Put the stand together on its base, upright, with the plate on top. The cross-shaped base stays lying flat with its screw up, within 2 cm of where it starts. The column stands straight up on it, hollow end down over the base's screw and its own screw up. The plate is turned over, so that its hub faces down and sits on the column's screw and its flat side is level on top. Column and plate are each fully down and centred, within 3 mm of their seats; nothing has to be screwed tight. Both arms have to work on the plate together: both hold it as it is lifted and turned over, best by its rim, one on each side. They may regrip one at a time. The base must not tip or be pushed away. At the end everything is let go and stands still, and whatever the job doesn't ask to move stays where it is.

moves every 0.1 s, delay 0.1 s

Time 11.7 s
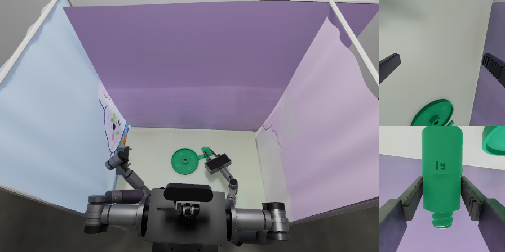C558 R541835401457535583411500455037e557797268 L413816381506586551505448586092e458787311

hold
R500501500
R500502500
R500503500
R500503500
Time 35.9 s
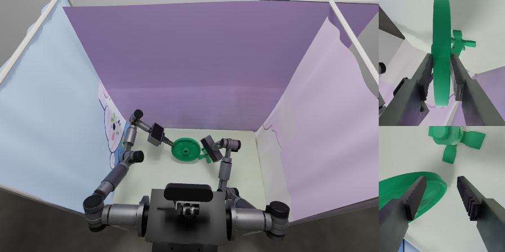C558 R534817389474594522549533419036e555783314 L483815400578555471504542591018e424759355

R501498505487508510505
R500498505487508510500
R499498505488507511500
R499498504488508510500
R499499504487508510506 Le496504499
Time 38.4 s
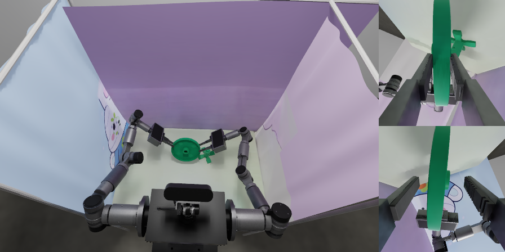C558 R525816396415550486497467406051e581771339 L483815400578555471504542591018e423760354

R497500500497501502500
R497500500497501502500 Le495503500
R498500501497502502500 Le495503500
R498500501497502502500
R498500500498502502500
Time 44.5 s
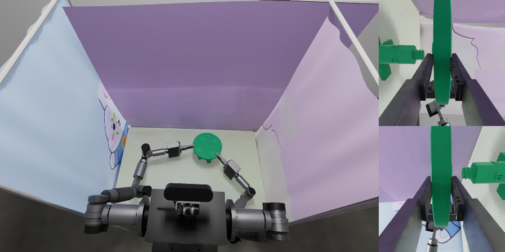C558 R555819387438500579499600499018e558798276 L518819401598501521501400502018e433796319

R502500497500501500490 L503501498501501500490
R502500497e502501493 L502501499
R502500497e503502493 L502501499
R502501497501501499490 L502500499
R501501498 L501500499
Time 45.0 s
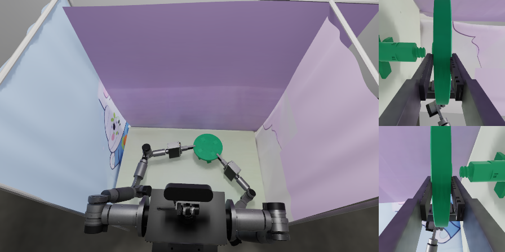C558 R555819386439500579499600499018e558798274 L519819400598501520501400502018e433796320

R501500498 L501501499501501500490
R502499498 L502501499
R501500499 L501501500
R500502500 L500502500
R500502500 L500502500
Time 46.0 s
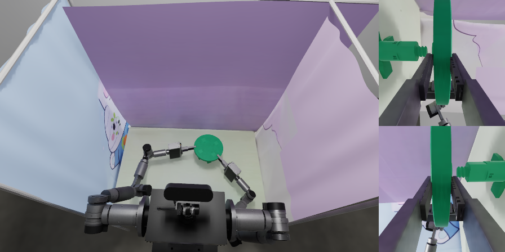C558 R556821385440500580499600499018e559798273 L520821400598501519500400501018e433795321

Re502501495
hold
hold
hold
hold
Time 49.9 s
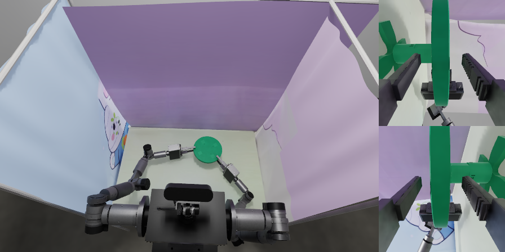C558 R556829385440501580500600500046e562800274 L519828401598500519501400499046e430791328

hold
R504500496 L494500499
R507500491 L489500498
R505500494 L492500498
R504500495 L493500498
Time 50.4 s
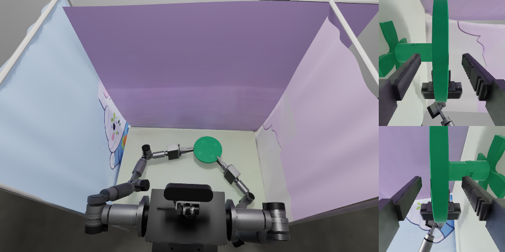C558 R557829383440501580500600499046e562800273 L516828401598500519500400500046e429792326

R506499493 L491499497
R506499493 L492500497
R505499494 L493499498
R504498494 L493498498
R504498495 L494498498
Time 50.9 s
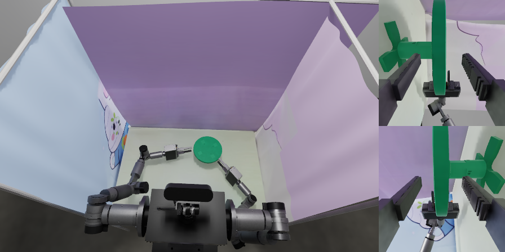C558 R560829380440501580500600499046e563800271 L512828400598500519500400500046e428795323

R504498496 L494498498
R504494495 L493495498
R504491494 L493491498
R504489495 L494489498
R503488496 L495488499
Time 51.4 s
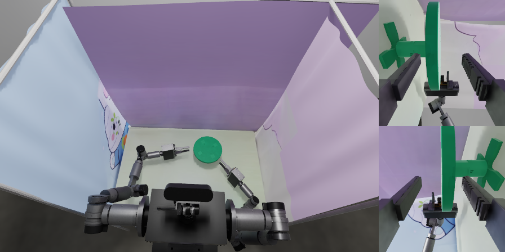C558 R562826377440501580500600499046e563800269 L508824399598500520500400500046e427797320

R502493498 L498493499
hold
hold
hold
hold
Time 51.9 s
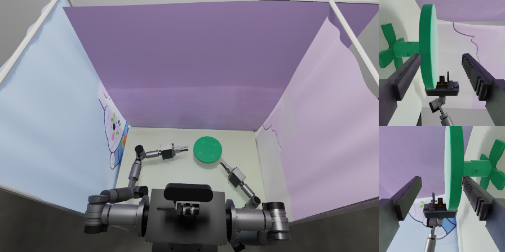C558 R563823376440501580500600499046e562800268 L507822399598501520501400500046e428798318

hold
hold
hold
hold
hold
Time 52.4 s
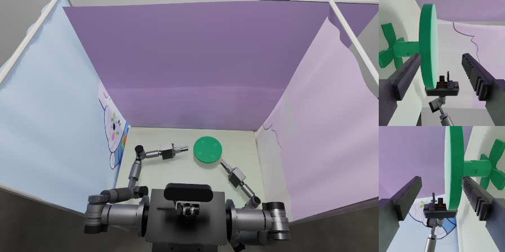C558 R563823376440501580500600499046e562800268 L507822399598501520501400500046e428798318

hold
hold
hold
hold
hold
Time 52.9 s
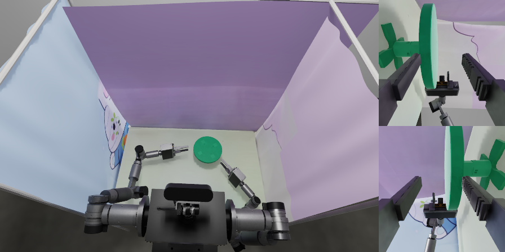C558 R563823376440501580500600499046e562800268 L507822399598501520501400500046e428798318

done
